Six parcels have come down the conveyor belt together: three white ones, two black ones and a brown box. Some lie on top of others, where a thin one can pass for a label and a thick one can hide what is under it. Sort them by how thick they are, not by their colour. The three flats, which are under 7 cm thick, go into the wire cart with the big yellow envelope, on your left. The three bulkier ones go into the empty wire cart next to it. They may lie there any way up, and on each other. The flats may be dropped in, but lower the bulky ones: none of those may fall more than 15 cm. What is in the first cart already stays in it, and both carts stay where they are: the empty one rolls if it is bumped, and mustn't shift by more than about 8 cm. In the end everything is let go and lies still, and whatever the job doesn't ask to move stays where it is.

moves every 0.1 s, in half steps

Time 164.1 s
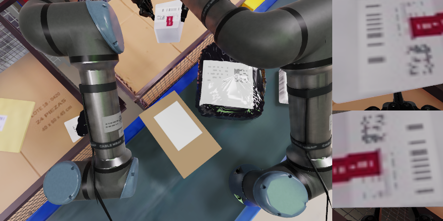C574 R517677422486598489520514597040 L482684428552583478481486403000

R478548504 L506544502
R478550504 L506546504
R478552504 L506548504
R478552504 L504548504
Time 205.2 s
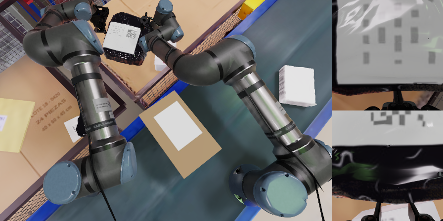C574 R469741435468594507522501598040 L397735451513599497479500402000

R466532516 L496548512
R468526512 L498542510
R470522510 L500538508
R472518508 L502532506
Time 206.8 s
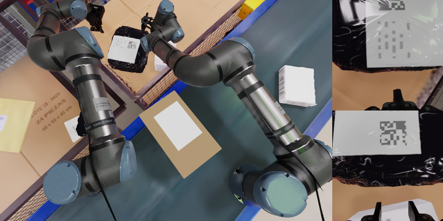C574 R470742437467594507521500598040 L391735454514599497478500402000

R506450500 L490450500
R508448500 L490448500
R506458500 L492458500
R504470500 L494470500
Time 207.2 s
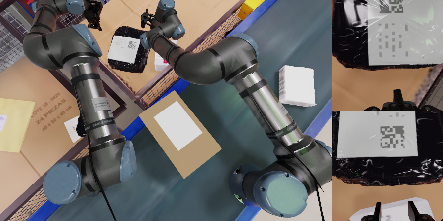C574 R470737437467594507521500598040 L390729454514599497478500402000

R504482500 L496482500
R502490500 L496490500
R502494500 L496496500
hold
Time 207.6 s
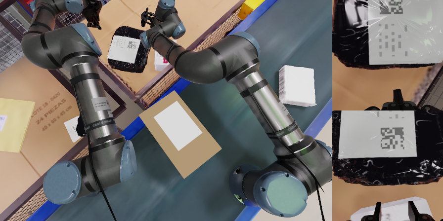C574 R471735437467594507521500598040 L390728454514599496478500402000

hold
hold
hold
hold
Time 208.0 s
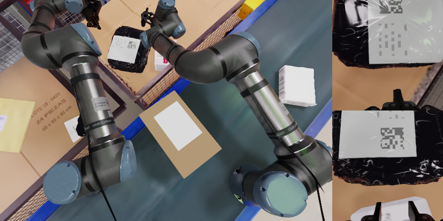C574 R471735437467594507521500598040 L390727454514599497478500402000

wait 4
R498494498
R496476494500498502500
R490448486500494500500
R486410474500490500500
R482370458500484498500
R480334440500480498500
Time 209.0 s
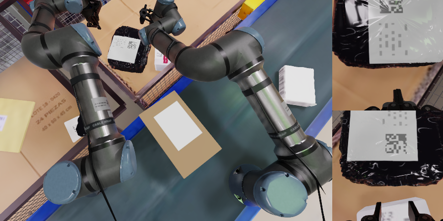C574 R470728435466594506519500598040 L390727455514599497478500402000

R482302418502476498500
R488274396502472496500
R492320412502478498500
R500306392500474496500
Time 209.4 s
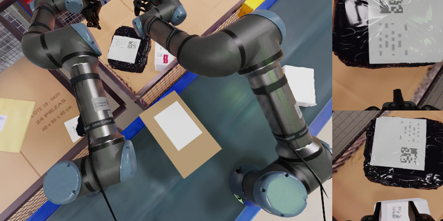C574 R468702424467594503508499600040 L390727454514599497478500402000

R512292368500472496500
R512334388500478498500
R525312358500474498500
R539302330500470498500
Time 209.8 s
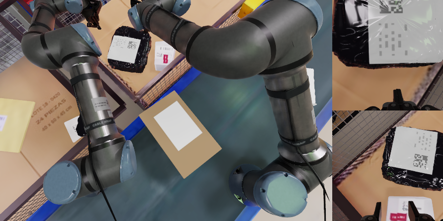C574 R470679410468595500498499600040 L390728454514599497478500402000

R535342358500474498500
R553328326500470498500
R571326296500468496500
R561364332500474498500
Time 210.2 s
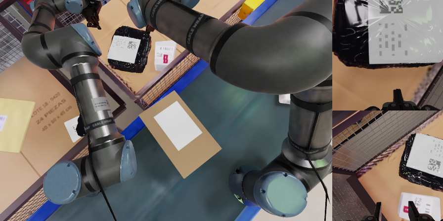C574 R475658390469595496486499599040 L390728454514599497478500402000

R579360300500470498500
R597368278500468498500
R581398318500474498500
R601402292500470498500
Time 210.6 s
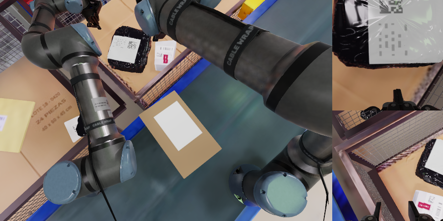C574 R485642367471595493474499597040 L390728454514599497478500402000

R615416274500468498500
R595438318500474498500
R611448300500472498500
R623464290500470498500
